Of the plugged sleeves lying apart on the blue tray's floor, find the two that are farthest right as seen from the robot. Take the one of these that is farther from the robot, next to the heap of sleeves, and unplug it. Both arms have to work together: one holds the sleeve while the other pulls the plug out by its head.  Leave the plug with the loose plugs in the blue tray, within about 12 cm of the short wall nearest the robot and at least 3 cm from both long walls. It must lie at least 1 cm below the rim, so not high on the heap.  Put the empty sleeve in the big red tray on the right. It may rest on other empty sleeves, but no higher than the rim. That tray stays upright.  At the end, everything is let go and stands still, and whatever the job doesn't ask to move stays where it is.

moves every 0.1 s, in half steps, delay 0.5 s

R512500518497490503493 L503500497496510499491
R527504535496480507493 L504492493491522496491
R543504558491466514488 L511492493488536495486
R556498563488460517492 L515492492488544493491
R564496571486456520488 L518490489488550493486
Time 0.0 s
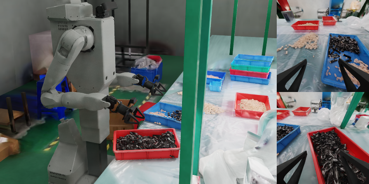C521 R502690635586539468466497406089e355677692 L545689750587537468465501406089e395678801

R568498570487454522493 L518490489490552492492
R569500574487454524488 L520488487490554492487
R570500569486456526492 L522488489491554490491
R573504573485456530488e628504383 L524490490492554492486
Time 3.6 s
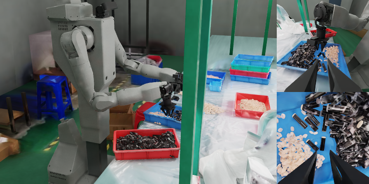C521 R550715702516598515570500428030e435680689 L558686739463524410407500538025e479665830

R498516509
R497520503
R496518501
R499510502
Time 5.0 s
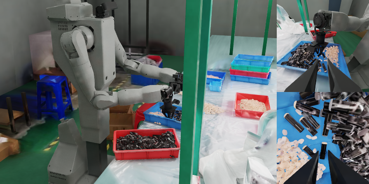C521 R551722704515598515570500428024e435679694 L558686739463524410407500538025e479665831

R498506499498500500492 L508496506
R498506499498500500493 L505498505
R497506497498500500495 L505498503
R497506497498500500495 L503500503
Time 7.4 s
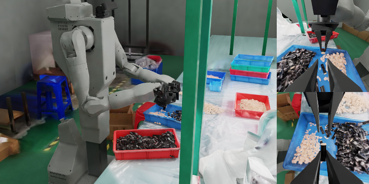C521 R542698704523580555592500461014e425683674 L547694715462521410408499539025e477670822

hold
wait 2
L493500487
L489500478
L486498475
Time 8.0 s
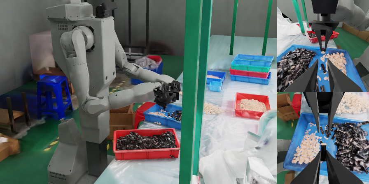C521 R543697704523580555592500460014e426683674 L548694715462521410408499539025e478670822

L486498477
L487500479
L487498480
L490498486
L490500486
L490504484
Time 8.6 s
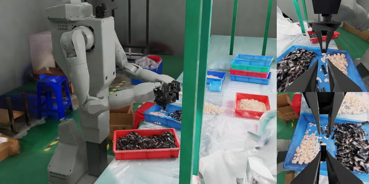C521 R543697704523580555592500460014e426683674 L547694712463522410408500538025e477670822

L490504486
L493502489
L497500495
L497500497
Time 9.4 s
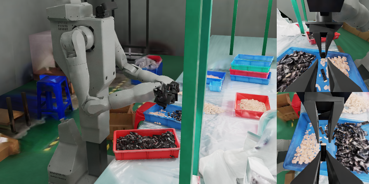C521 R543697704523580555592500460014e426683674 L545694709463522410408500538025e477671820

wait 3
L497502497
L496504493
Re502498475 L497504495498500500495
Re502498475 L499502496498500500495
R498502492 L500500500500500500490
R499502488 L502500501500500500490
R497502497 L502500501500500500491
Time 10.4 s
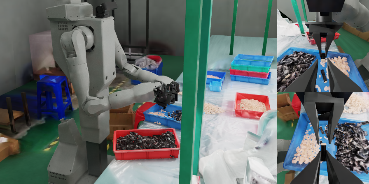C521 R543697704523580555592500460014e426683673 L545694708463522410408500538025e477671819

L503500503500500500493
R498502499 L502498501500500500495
R498502499 L503500503500500500495
R497504495 L503498505500500500505
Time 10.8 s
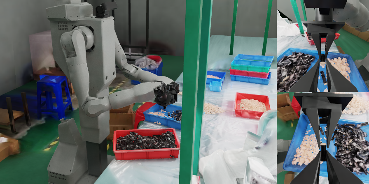C521 R543697705524580555592500460014e426683671 L544694707462521410408499539014e477672819

R496504493 L506496509
R496506491 L508494515
R495506487e496496460 L508494517
R494508483e495494452 L512490524
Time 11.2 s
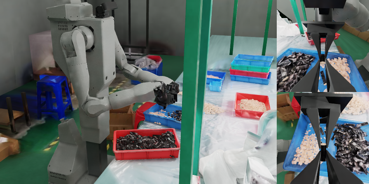C521 R543697705524580555592500460014e426683671 L544694707462521410408499539014e477672819

R493512471 L515488527
R497510470 L520488524
R499512471 L521490526
R499516471494502501500e497496472 L520492524
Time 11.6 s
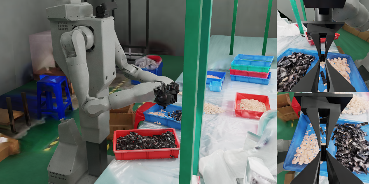C521 R543697705524580556592500460014e426683670 L544694707462521410408499539014e477672819

R499516471494502501500e497496472 L520494522
R498516467492502502500 L522494522
R500516467492504502500 L521494520
R501518469494504501500 L521494520
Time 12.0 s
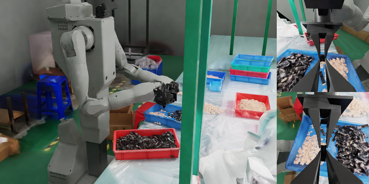C521 R542696706523578558593500462014e425682665 L542693708460520410409499540014e476671820

R501516469494504501500 L521494520
R501516469494504501500 L521494520
R501516469494504501500 L521494520
R501518469492504502500 L521494520
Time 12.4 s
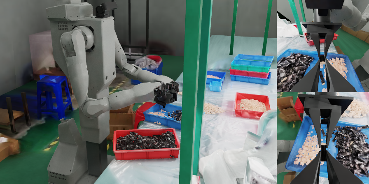C521 R542695706523578558593500463014e425682663 L542692708460520411409499541014e476671820

R501518469493504504500 L521494520
R501516469494504501500 L521494520
R501516469494504501500 L521494520
R499518469494504501500 L521494520
R499518469494504501500 L521494520
R501518469494504501500 L522494522500496498509
R501518469492506502500 L522492523
R499518469492504502500 L524492523
R500518467492504502500 L525492525
R500518467494506501500 L525492525
R500518467492506502500 L524492523
R500518467492504502500 L524492523
R500518467492504502500 L524494523
R500518467492506502500 L524492523
R500518467492506502500 L524494523
R500518467492504502500 L524494523
R500520467492504502500 L524494523
R500520467492504502500 L524494523
R500520467492504502500 L524494523
R500520467492506502500 L524494523
R500520467492506502500 L524494523
R500520467492504502500 L524494523
R500516473494504501500 L519496518
R501512479 L516496515
R500510484496502501500 L512496514501498498500
R501508487e499496480 L509498510500500500500
R502506491498502500500e499496478 L506500507
R501502494 L503500503
R501502494 L504496501
R501504494 L505498503500500500514
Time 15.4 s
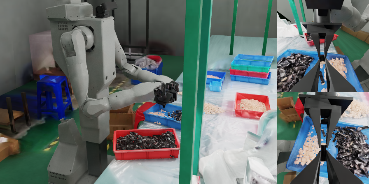C521 R541695706523578559593500464014e425682663 L542692709460520410409499540014e476671821

R501504494 L507500504500500500509
R501502496 L505500503
L505500503
L503500505
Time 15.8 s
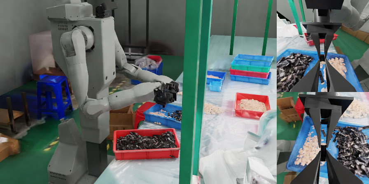C521 R541695707523578559593501463014e425682661 L542692709460520411409499541014e476671821

L503500505
L503500503
L503502503
L503500503
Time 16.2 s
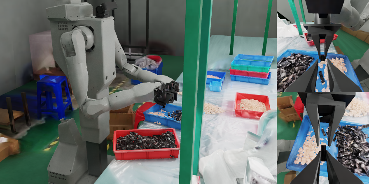C521 R541696706523578558593500463014e425682660 L543692709460520411409499541024e476671820

L503500503
L503502503
L503500503
L503500503
L503502503
L503500503
L503500503
L503500503
hold
hold
L503502505
L503504505
L501504504
L501502504
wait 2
L499500502500500500495
L499500502500500500495
L500500502500500500490
L500500500500500500491
L500500500500500500492
L498500500500500500493
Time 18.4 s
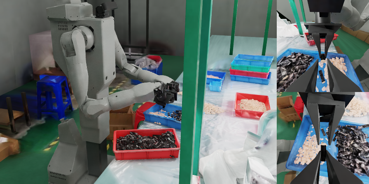C521 R541696706523578558593500463014e425682660 L543692709460520411409499540021e477671820

L500500500500500500495
L500500500500500500495
L501498506500500500505
L502496510
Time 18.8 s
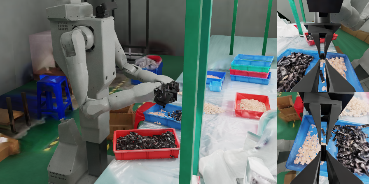C521 R541696706523579558593500463014e425681660 L543692710460520411409499541013e477671821

L507492519
L510488526
L513486530
L509488529
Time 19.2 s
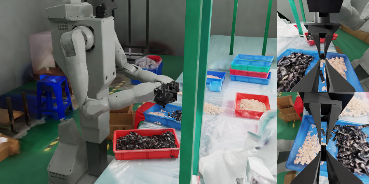C521 R541696706523579558593500463014e425681660 L543692710460520411409498541013e477671821

L505492519
L501494514
L498498507
L497500503
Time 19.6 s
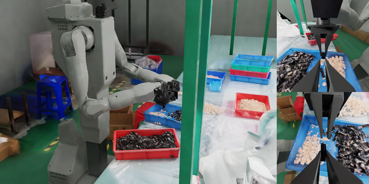C521 R541696706523579558593500463014e425681660 L546690714461520410408499540013e477670823

hold
hold
hold
hold
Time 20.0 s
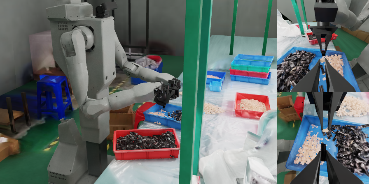C521 R541696706523579558593500463014e425681660 L547689717461520410408499540013e478669825

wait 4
R494498475 L492504502506502499500
R486496452498504500500 L487508505511504495500
R478496411495508503500 L480514511519504491500
R471496390493510504500e464486420 L474520512522506490500
R466500376493510506500e459480407 L470524513526506490500
R463500365491512504500 L473528515528506489500
R467498362489512505500 L477530514528506487500
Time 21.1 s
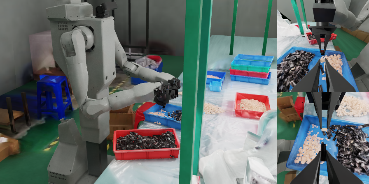C521 R541695704523578558593501462014e425681658 L546689717460522411409498541013e478668826

R463502373491510506500 L479534513528506487500
R461508382491510506500e453466417 L482536511526504488500
R461510380491510504500e451462415 L485532508525504486500
R459514366489510505500e449458416 L489534507527502483500
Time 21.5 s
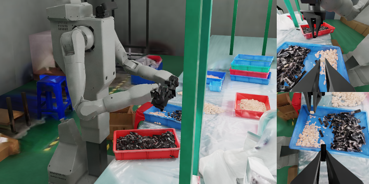C521 R536694683525581553590501457014e419679646 L540693720458538418410497544013e478665831

R461518357487512505500 L491536506526502481500
R466528366489510507500 L495538505524502482500
R465538381491508506500 L499538504524502482500
R468556401493508506500e464474461 L502536501521500483500
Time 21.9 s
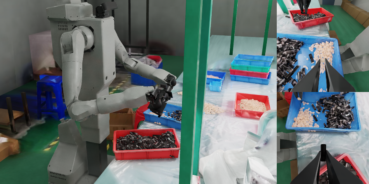C521 R530693659526584547586502450014e411674632 L535701722458557429412494547013e479662835

R469564415493508506500e468478469 L502530500519500483500
R475564440493506506500 L504524501515500486500
R487558462495504503500 L504520499512500489500
R495544489497502503500 L506512499506498492500
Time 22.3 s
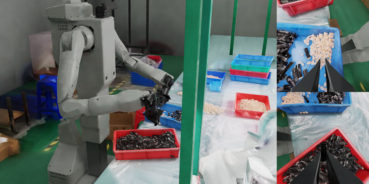C521 R523697630527589538582500443014e403667619 L532710724466575444412496548013e480661837

R497530503 L506506499502500493500
R499514502 L503502497
R500506502
L504500499
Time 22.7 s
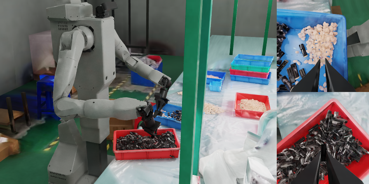C521 R519708616526591533579500439014e399664615 L532716724473584453412498547013e481660836

L503500497
L504500499
hold
hold
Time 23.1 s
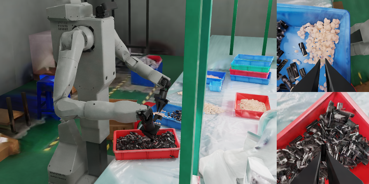C521 R519712617524591533579501439014e399665616 L532717724474585454412499547013e481660836

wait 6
R498502500500500500514 L500500498500500500514
R500500500500500500513 L500500500500500500513
R500500500500500500509 L500500498500500500509
hold
hold
hold
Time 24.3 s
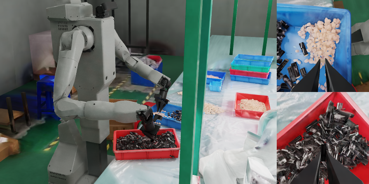C521 R519712617525591533579500439017e399665616 L533717724475585454412500547016e481660836

R498478500 L500478500
R498456500 L500456500
R494426493 L506424509
R491406480 L515406521
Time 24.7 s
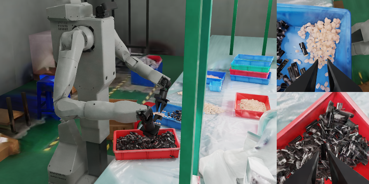C521 R519712617525591533579500439026e399665616 L533717724475585454412500547025e482660836

R490414476 L521416526
R492430477e489460455 L518436524
R493466489e491472469 L505470513
R495490495 L495492505
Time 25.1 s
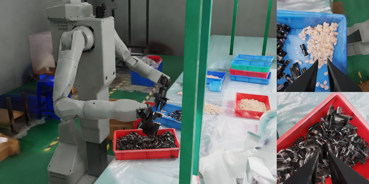C521 R518707618524591533579501439026e398664614 L532710724474585454412499548025e483658838

R501498496 L494502501
L494502501
L494502501
L494502501
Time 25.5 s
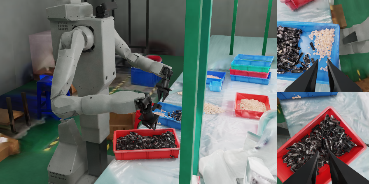C521 R517693615525591533579500439026e397659609 L537697728477585453412502547025e486654841

L496500499
hold
hold
hold
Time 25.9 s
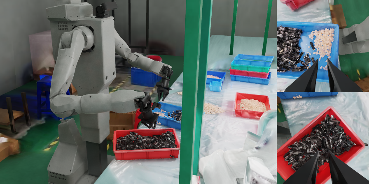C521 R517692614525591533579500439026e396657607 L536696728477586454412502547025e486653842

hold
hold
hold
hold
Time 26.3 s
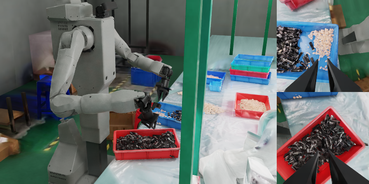C521 R517692614525591533579500439026e396657607 L536697728476585454412501547025e486653842

hold
hold
hold
hold
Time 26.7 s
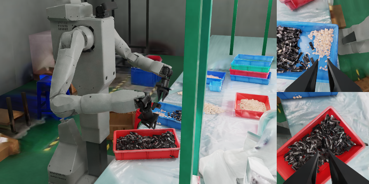C521 R517692614525591533579500439026e396657607 L536697728476585454412501547025e486653842

hold
hold
hold
hold
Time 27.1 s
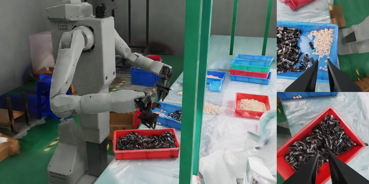C521 R517692614525591533579500439026e396657607 L536697728476585454412501547025e486653842

done
